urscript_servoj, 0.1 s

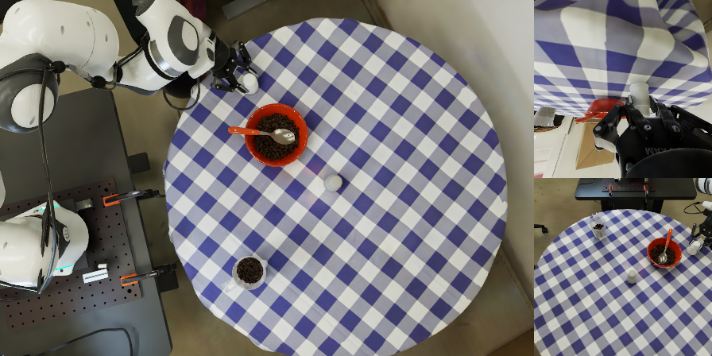R joints 66 49 -29 -112 -49 151 133, 547 277 42, 50 -46 -73, 68 73 1, 40. Camera 512 -52 1332, 1 6 -100, 97 -25 0
servoj([1.1442, 0.8527, -0.5135, -1.9624, -0.8506, 2.6275, 2.3210])
rq_move(139)

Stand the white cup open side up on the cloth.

servoj([1.1419, 0.8143, -0.5101, -1.9899, -0.8494, 2.6191, 2.2972])
rq_move(255)
